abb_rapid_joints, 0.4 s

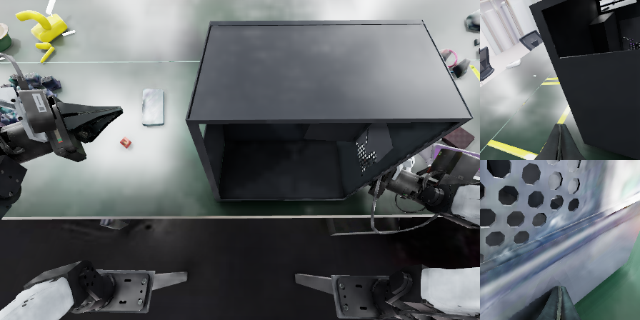R joints -26 96 24 18 -68 -49, 302 -285 60, 61 74 -30, 76 -64 -4, 0. L joints 17 61 34 15 77 30, 285 228 271, 50 -87 -5, -83 -46 -32, 0. Camera 54 6 554, 45 1 -89, 2 -100 0
T_ROB_R: MoveAbsJ [-26.3,95.5,24.0,17.9,-68.4,-49.1], vmax, fine, tool0;
T_ROB_R: g_MoveTo 0.0;
T_ROB_L: MoveAbsJ [17.2,61.1,34.4,15.1,77.2,29.9], vmax, fine, tool0;
T_ROB_L: g_MoveTo 0.0;

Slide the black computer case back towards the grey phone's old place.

T_ROB_R: MoveAbsJ [-25.8,94.6,23.0,19.0,-68.1,-47.1], vmax, fine, tool0;
T_ROB_L: MoveAbsJ [17.2,61.4,34.6,16.1,76.6,31.2], vmax, fine, tool0;
